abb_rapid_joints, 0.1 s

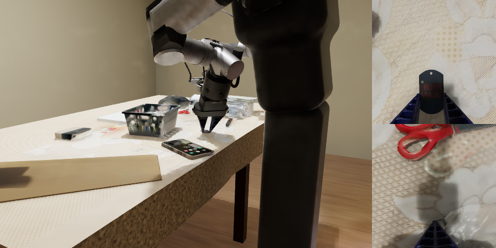R joints -26 -57 9 -70 -62 69 -105, 425 -476 14, 34 5 -94, 17 -98 1, 0. L joints -76 8 -89 -94 34 69 16, 278 -172 12, 37 -34 -86, -68 -73 0, 28. Camera -216 866 294, 47 -85 -22, -87 -49 0
T_ROB_R: MoveAbsJ [-26.3,-57.0,9.3,-69.5,-61.9,69.0,-104.9], vmax, fine, tool0;
T_ROB_R: g_MoveTo 0.0;
T_ROB_L: MoveAbsJ [-75.7,8.3,-89.1,-94.2,33.6,68.6,16.3], vmax, fine, tool0;
T_ROB_L: g_MoveTo 27.6;

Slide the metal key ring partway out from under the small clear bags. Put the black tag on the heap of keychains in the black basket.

T_ROB_R: MoveAbsJ [-30.6,-55.7,10.4,-63.5,-61.8,68.9,-107.8], vmax, fine, tool0;
T_ROB_L: MoveAbsJ [-75.8,8.2,-89.0,-94.1,33.9,68.8,16.4], vmax, fine, tool0;
T_ROB_L: g_MoveTo 19.6;
